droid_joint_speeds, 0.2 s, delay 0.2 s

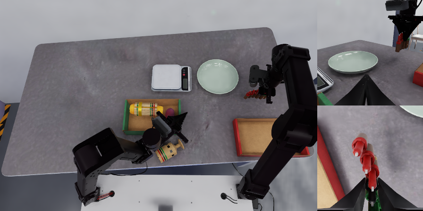R joints -15 116 105 -77 0 -91, 381 -414 118, 0 0 -100, 97 -25 0, 16. L joints -56 115 39 78 -8 2, 289 -87 130, 66 -75 1, -75 -66 0, 0. Camera 0 -14 878, 41 4 -91, -2 -100 -5

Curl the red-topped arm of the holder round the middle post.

[0.34, -0.15, -0.13, -0.01, 0.00, -0.16, 1.00, 0.00, 0.00, 0.00, 0.00, 0.00, 0.00, 1.00]
